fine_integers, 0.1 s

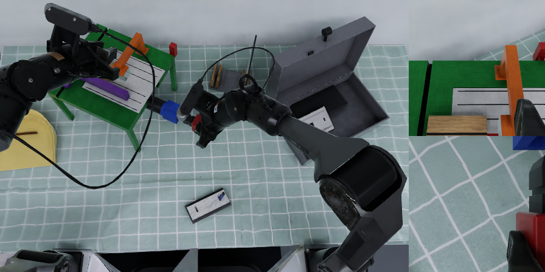R 331 -22 89, 17 34 -92, 90 -44 1, 34. L 408 179 293, 71 -36 -60, -45 -89 0, 25. Camera 0 2 847, 37 -3 -93, -1 -100 3
33073,-2154,8940,-24612,-15328,-4906,3374,40790,17902,29346,25681,-6120,12837,2515

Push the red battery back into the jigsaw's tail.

33155,-2109,9213,-24569,-15325,-5100,0,40790,17901,29342,25681,-6119,12837,2556
